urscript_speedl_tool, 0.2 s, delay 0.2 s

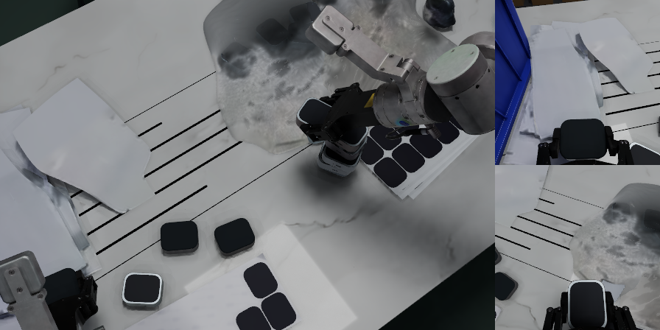R 105 709 426, -53 77 35, 55 0 84, 47. L -256 770 186, -34 60 72, 90 0 43, 58. Camera 864, 0 90 44, 100 0 0

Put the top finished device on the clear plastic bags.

speedl(in_tool([0.000, -0.079, 0.129, 0.01, 0.00, -0.06]), a=5) # right
rq_move(249) # right
speedl(in_tool([0.000, 0.000, 0.000, 0.00, 0.00, 0.00]), a=5) # left
rq_move(195) # left
